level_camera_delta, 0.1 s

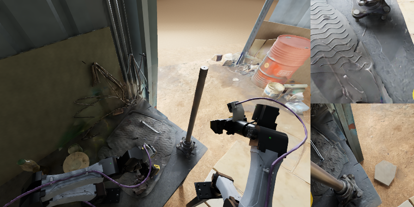R 293 523 357, -28 60 75, 96 11 27, 93. L -43 729 257, 65 64 40, 57 -8 -82, 92. Camera 871, -2 74 67, 100 3 0

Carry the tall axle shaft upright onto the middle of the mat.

R452462487536471513500 L559457542523511464501
